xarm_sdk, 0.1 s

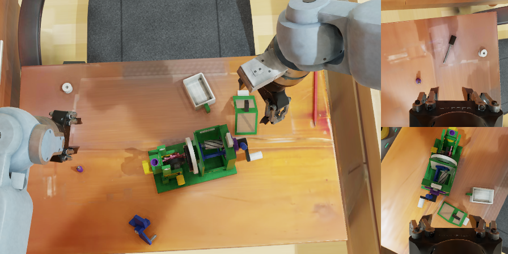R 445 -135 156, 2 17 -99, 88 46 9, 72. L 427 205 81, 31 -14 -94, 93 -16 33, 46. Camera 102 -2 1099, 31 -2 -95, -5 -100 0
right.set_servo_cartesian([445.4, -135.3, 155.5, 174.6, -7.9, 118.1])
right.set_gripper_position(591)
left.set_servo_cartesian([427.1, 205.3, 81.4, 160.7, 4.6, 78.4])
left.set_gripper_position(375)

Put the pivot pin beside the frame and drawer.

right.set_servo_cartesian([445.5, -135.4, 155.5, 174.6, -7.9, 118.1])
right.set_gripper_position(590)
left.set_servo_cartesian([426.2, 212.7, 64.7, 163.3, -0.3, 77.5])
left.set_gripper_position(380)
